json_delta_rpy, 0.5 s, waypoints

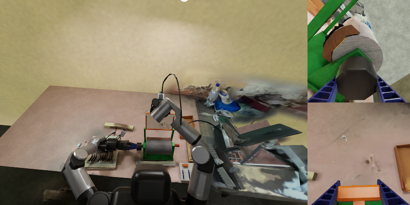R 557 -76 333, 69 1 -73, 0 -100 -1, 56. L 405 72 105, 1 -100 0, -67 0 74, 54. Camera -91 -22 1077, 70 -1 -71, 2 -100 3

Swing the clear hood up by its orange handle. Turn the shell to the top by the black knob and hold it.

{"right": {"position": {"x": 2.7, "y": -0.3, "z": -3.0}, "rotation": {"roll": -0.5, "pitch": 0.2, "yaw": 0.1}, "grip": 0.38}, "left": {"position": {"x": 0.2, "y": 0.1, "z": 0.0}, "grip": 0.29}}
